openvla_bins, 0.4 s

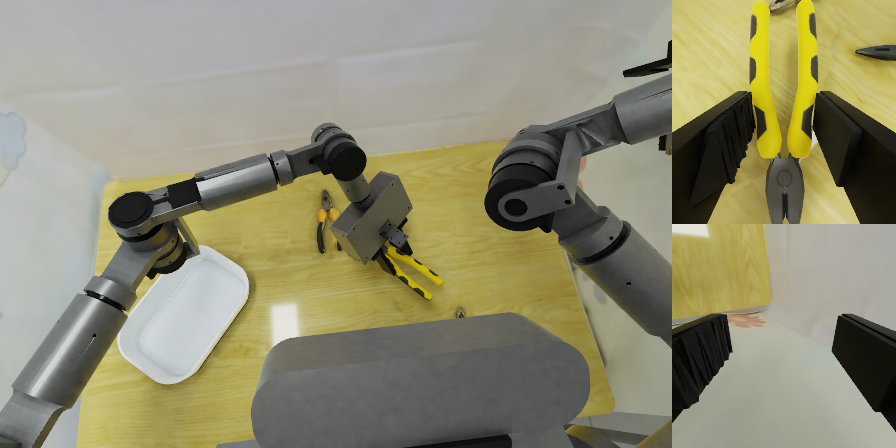R 426 -172 574, -5 -18 98, -6 -98 -18, 72. L 117 66 787, 43 64 64, -64 71 -29, 42. Camera 824, 0 -38 -93

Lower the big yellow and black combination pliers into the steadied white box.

128 128 128 128 128 128 254 121 138 124 126 129 141 0
